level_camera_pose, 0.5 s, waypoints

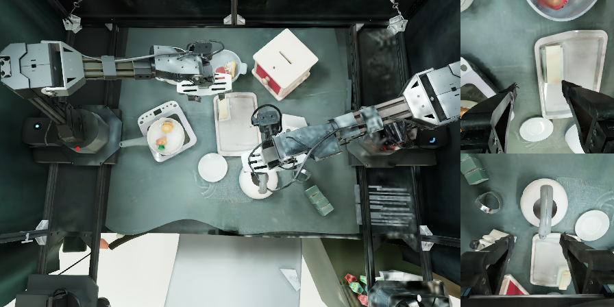R 101 758 104, 1 100 -1, -99 1 -16, 60. L -65 833 331, 8 99 9, 100 -8 2, 54. Camera 946, -1 98 18, 100 1 0
R525690276501600499401501484060 L484708333508599509600492502054

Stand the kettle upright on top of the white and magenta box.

R521691273500600499401500489060 L478710330502600502599497510056
